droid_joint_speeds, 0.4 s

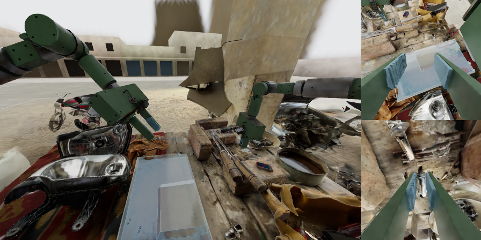R joints 33 70 -39 -66 128 81 -55, 628 -330 64, 1 0 -100, 100 -4 1, 15. L joints -34 63 -9 -95 -140 73 23, 443 81 251, -12 -63 -76, -99 17 1, 48. Torso joints 466. Base. Camera 132 -3 430, 91 0 -42, 0 -100 0

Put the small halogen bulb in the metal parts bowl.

[-0.11, -0.41, -0.10, 0.50, -0.28, -0.03, -0.77, 1.00, 0.00, 0.00, 0.00, 0.00, 0.00, 0.00, 0.00, 0.45, 0.000, 0.000, 0.000, 0.000]
